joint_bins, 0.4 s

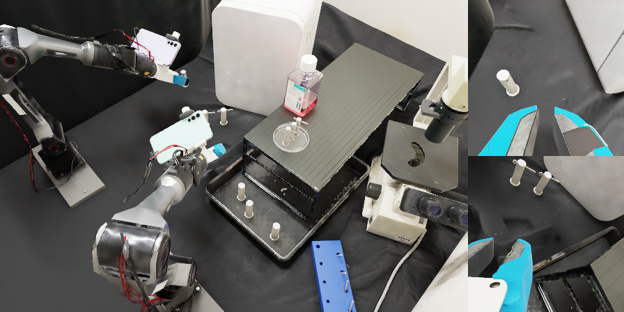R joints 36 67 -28 -11 7 114, 305 -63 101, 65 40 -64, 74 -51 43, 28. L joints -18 86 -52 49 31 68, 445 232 109, 69 16 -70, 20 -98 -2, 13. Camera -108 -562 904, 44 44 -79, 71 -71 0

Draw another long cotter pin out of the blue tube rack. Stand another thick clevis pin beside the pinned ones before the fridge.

93 106 123 166 168 38 53 128 150 94 112 161 119 26
